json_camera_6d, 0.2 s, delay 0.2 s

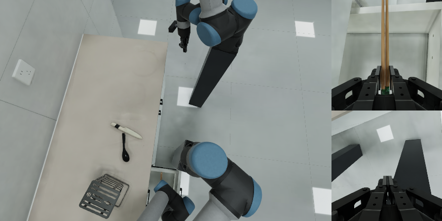R 124 -394 1100, 13 59 80, 42 -76 49, 1. L -31 553 1116, -23 -14 96, 97 7 24, 12. Camera 1371, 0 -27 -96
{"right": {"position": [0.124, -0.394, 1.100], "rotation": [-0.898, -0.270, 0.348, 0.420, -0.762, 0.493], "gripper": 0.001}, "left": {"position": [-0.031, 0.553, 1.116], "rotation": [0.102, -0.988, -0.118, 0.968, 0.071, 0.241], "gripper": 0.012}}

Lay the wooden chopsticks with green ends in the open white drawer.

{"right": {"position": [0.124, -0.393, 1.100], "rotation": [-0.898, -0.269, 0.349, 0.420, -0.762, 0.493], "gripper": 0.000}, "left": {"position": [-0.061, 0.603, 1.192], "rotation": [0.230, -0.973, -0.012, 0.890, 0.206, 0.407], "gripper": 0.000}}
